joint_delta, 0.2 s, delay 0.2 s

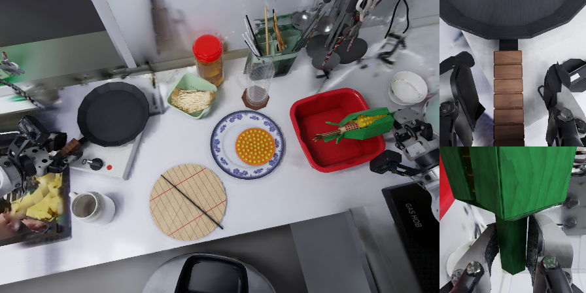R joints -17 -22 -3 -68 -84 19 -33, 593 -391 181, 84 53 -8, 16 -11 98, 24. L joints 96 -56 -118 -93 45 -54 -44, 412 436 81, 69 -44 -57, -53 -85 1, 54. Camera 218 -6 841, 32 5 -95, 16 -99 0

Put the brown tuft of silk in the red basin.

R500500500500500500500476 L572599484425370587462501
